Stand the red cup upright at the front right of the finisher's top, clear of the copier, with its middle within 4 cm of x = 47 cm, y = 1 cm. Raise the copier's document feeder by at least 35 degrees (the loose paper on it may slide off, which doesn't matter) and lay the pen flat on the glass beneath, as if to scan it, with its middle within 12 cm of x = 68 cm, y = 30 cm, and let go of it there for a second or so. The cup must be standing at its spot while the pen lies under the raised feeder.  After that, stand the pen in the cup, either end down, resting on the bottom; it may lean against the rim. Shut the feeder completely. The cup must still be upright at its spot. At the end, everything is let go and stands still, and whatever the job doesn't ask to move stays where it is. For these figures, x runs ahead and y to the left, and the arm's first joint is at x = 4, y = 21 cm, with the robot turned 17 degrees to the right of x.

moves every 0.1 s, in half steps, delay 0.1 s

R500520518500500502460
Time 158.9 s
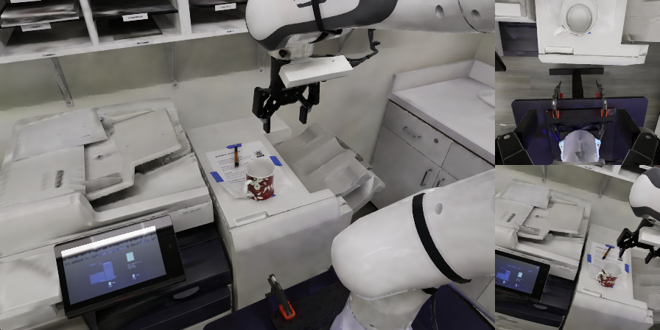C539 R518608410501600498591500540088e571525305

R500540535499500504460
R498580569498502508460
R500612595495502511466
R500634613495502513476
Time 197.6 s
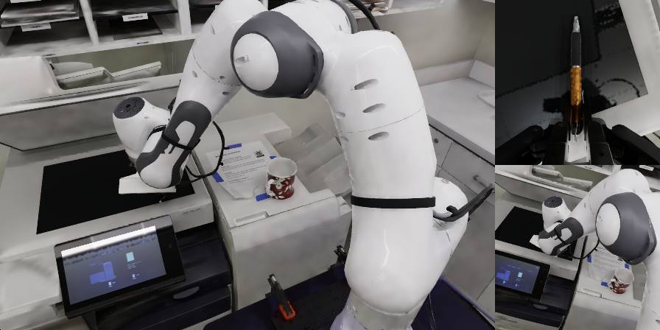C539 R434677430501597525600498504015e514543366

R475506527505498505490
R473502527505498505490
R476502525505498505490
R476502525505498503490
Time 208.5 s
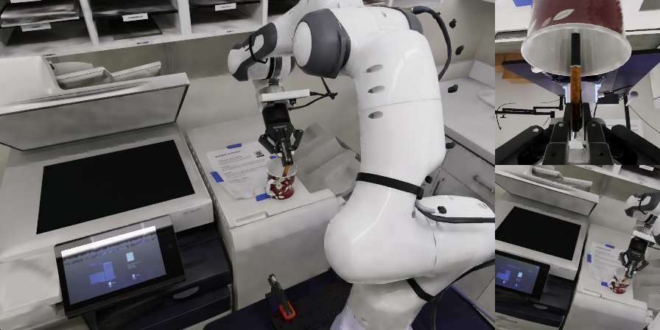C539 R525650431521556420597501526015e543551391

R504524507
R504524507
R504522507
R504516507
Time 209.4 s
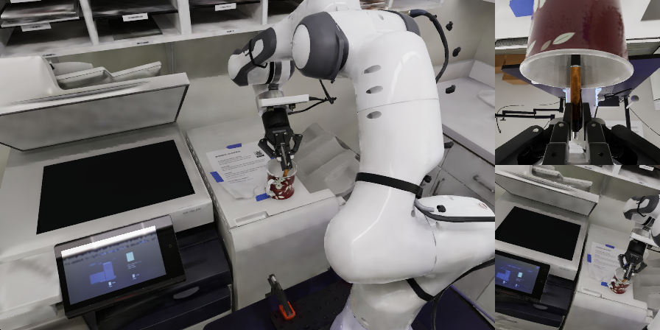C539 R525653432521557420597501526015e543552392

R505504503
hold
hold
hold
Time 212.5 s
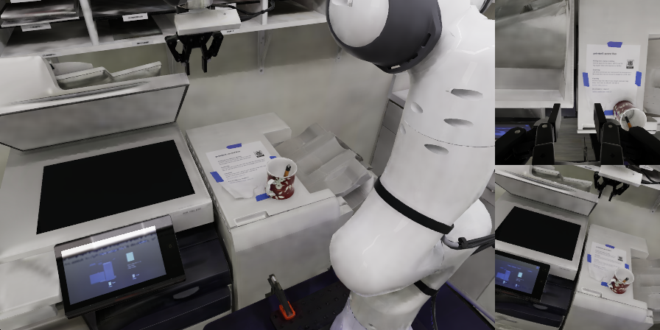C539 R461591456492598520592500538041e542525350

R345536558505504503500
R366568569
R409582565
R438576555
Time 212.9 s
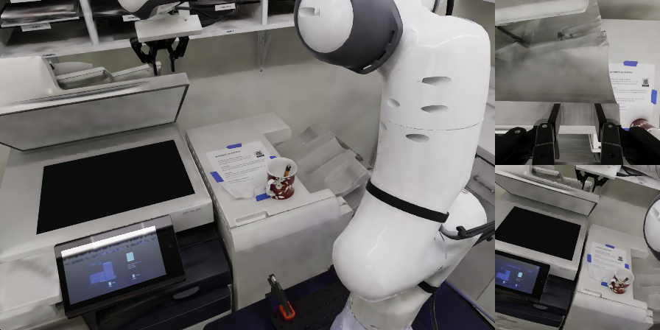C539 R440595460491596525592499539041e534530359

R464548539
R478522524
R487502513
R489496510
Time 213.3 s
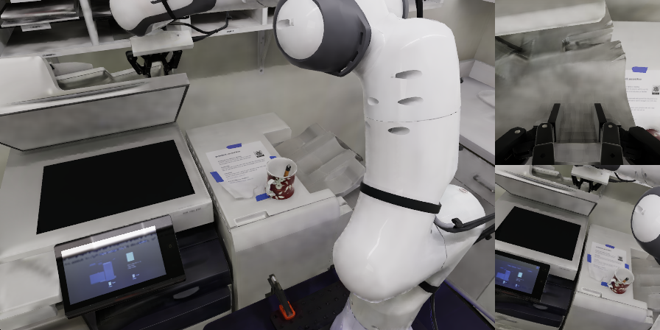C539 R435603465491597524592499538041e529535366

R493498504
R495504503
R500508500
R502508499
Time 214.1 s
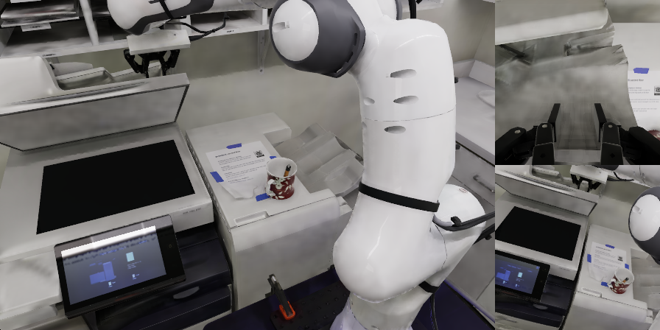C539 R434603466490597524593500537041e528536367

hold
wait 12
R505508489
R509516481
R515536464
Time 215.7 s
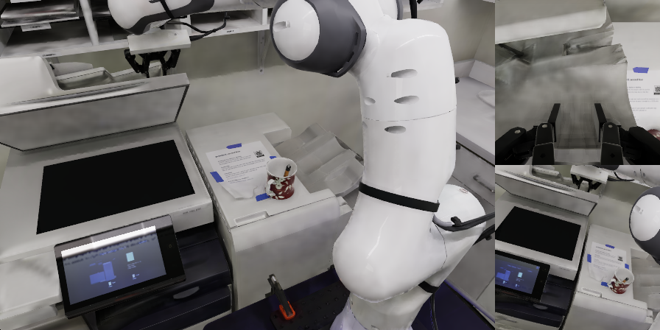C539 R434603465491597524593500537041e528535367

R518554451
R521560447
R525572438
R529586429
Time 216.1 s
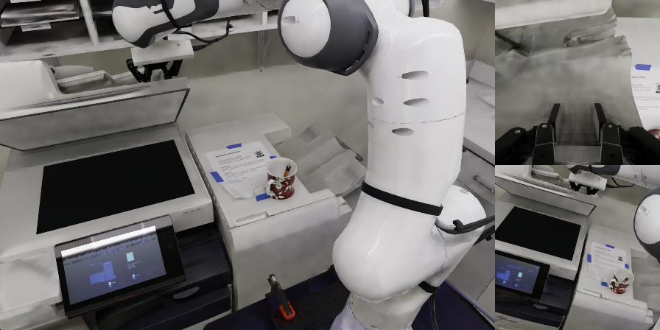C539 R436609460490596525592499539041e531532363

R533596423
R527582437
R527584439
R524584442
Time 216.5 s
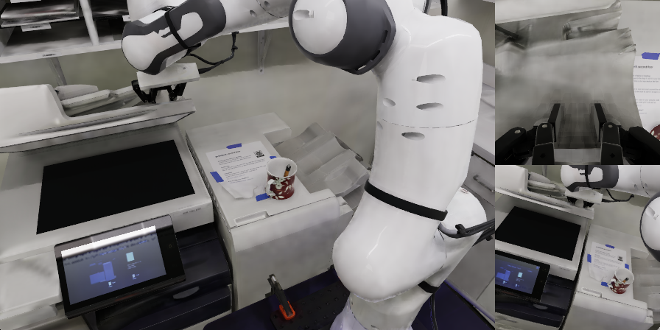C539 R439620452490596525592499539041e533530359

R526590440
R523576448
R522580450
R522582452
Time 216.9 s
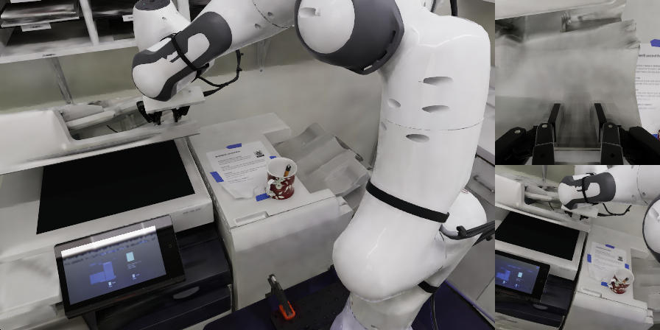C539 R442631446490597524592500539041e534529357

R520590451
R516576459
R515580462
R512586466
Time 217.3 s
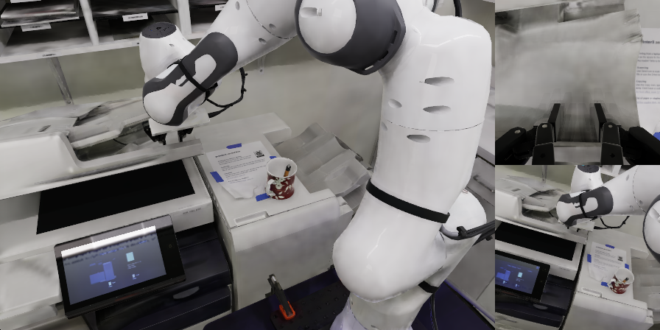C539 R445641440491597524592499539041e534529357

R510596467
R506586475
R503592480
R501592486
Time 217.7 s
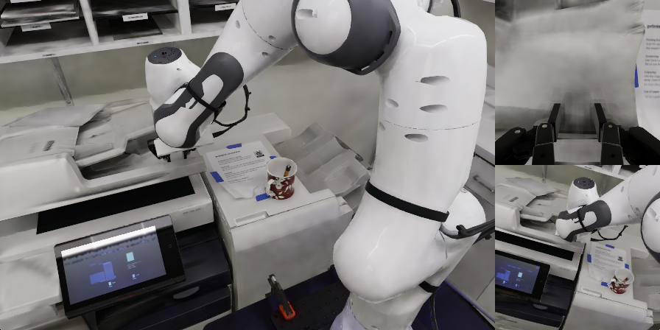C539 R447653435491597524592499539041e533530359

R499590487
R498586489
R496568493
R495556497
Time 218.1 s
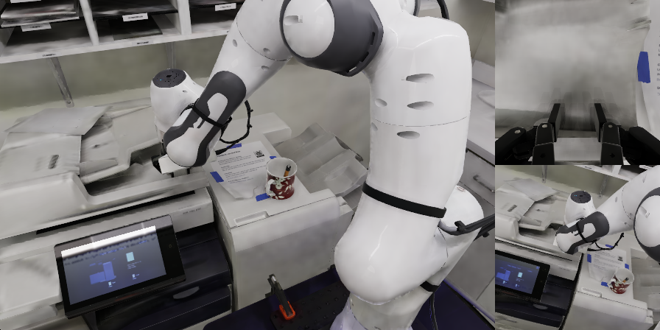C539 R448662433491597524592499539041e530532362

R494548501
R491544502
R491540502
R491536502
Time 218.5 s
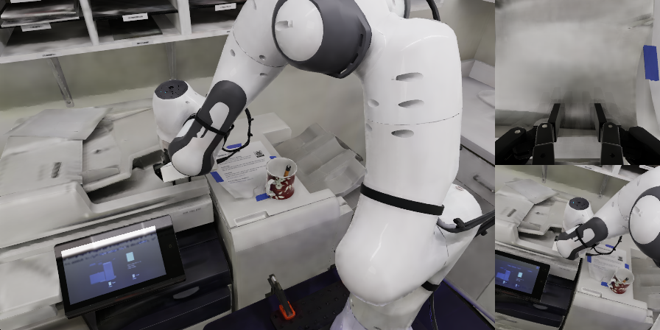C539 R449668432491597524592499538041e528534364

R491534502
R491534502
R491528502
R491528502
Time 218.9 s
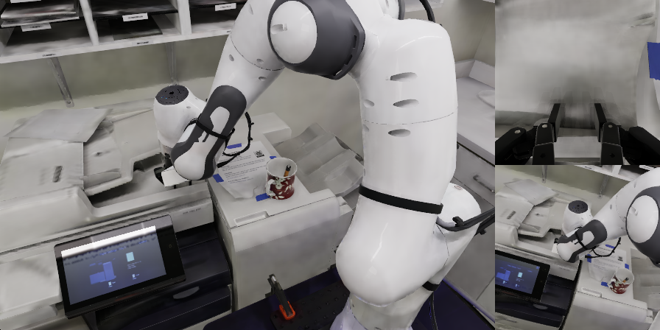C539 R449670432491597524592499538041e527535365

R493526504
R493524504
R493522504
R493520504
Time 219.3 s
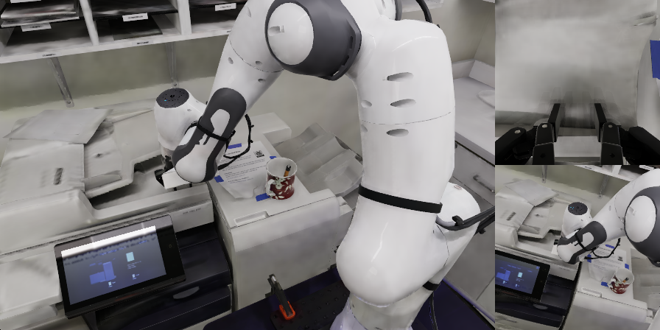C539 R449672431491597524592499538041e527536366

R493518504
R493518504
R493516504
R491510504
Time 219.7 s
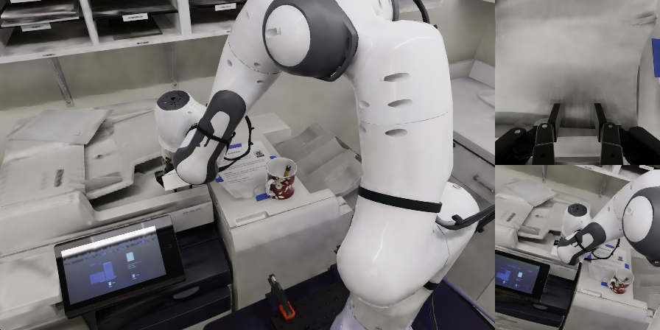C539 R449673431491597524593499537041e526536366

R493504504
R493504504
R493504504
R493504504
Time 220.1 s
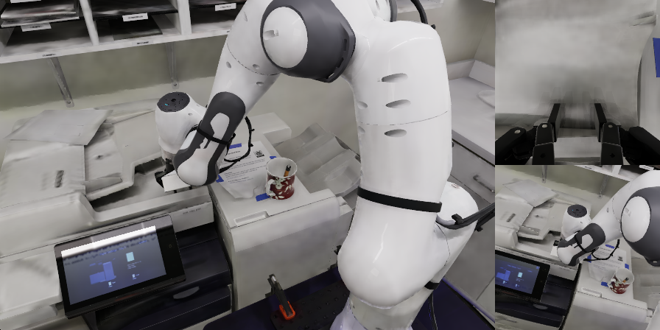C539 R448674432491596524593500537041e525536366

R496478501498498500540
R499450496498498500540
R504398482498498500540
R511346470498498500535
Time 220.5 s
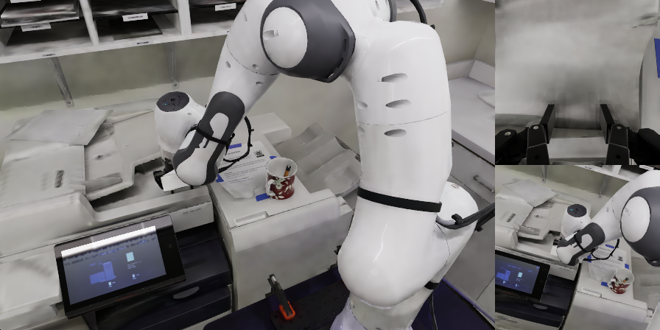C539 R447672431490597524593501536063e527535364

R524324458500498498525
R540324446501496496516
R546360443501496494507
R549396448499494494500
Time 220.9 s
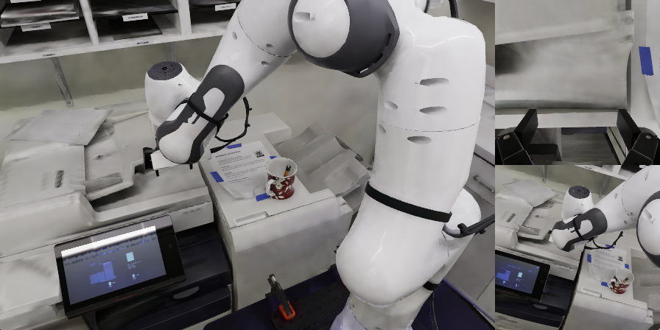C539 R446650428489596525594502535088e534528354

R542436461497494495500
R535464473497494495500
R527480480497496495500
R524486485497496495500
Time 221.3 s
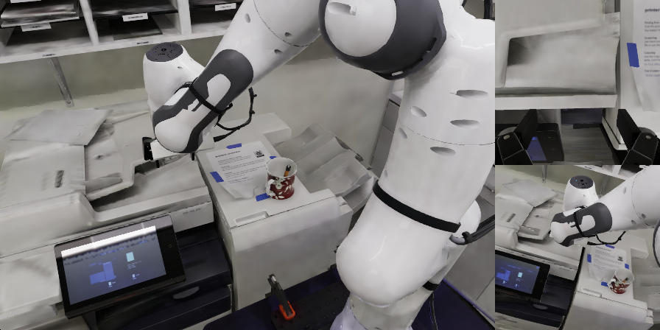C539 R449644425489596526593501536088e538525347

R520486486497496497500
R519482488497496497500
R517482490
R512484491
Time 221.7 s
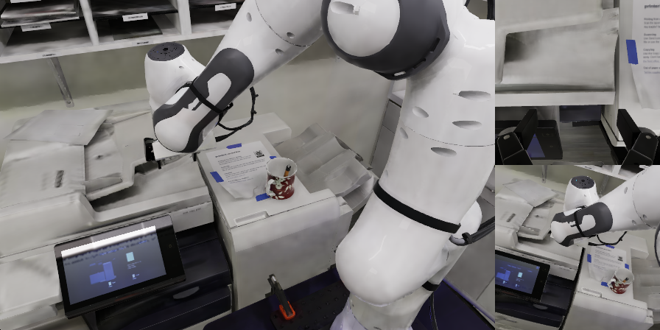C539 R450643424490597524593501536088e539524346

R508490494
R503496497
hold
R498504501
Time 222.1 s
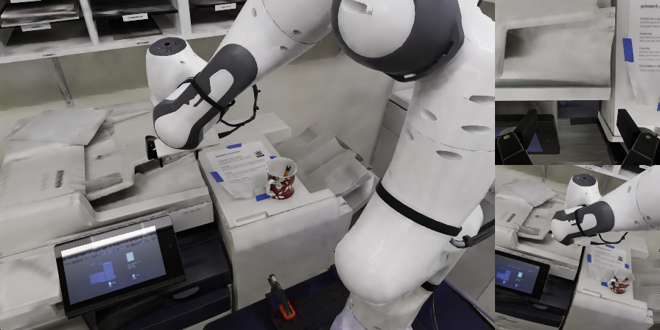C539 R452641422490597524593500537088e541523344

R497504503
R497504503
R495504503
R495504503
R495504503
R495504503
R495502503
R495502503
R495500503
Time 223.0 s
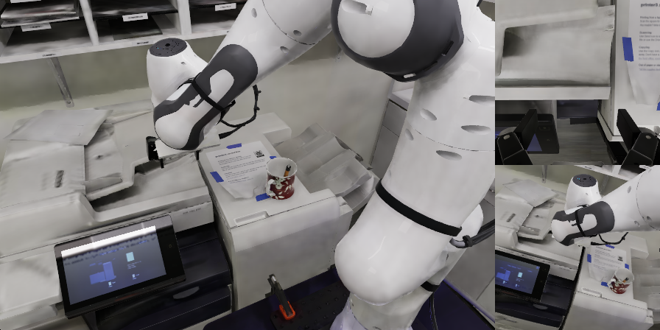C539 R452642422491597524593500537088e540523344

R495500503
R495498503
R495498503
R495498503
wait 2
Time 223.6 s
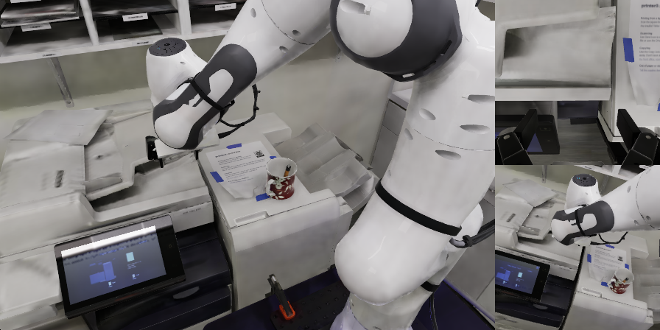C539 R451642423490597524593500537088e540523345

hold
hold
hold
hold
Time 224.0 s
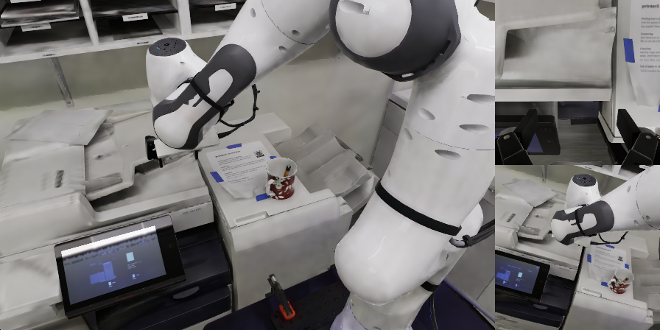C539 R451642423490597524593500537088e540523345

hold
hold
hold
hold
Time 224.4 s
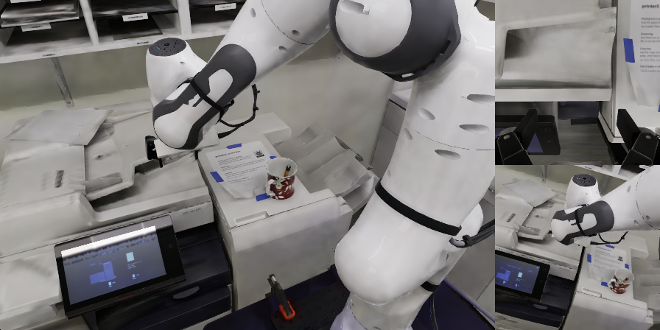C539 R451642423490597524593500537088e540523345

hold
hold
hold
hold
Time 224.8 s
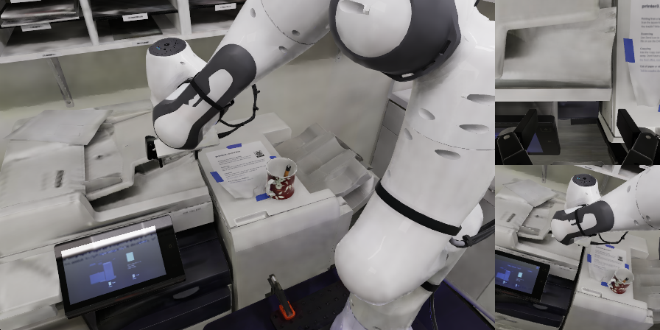C539 R451642423490597524593500537088e540523345

done
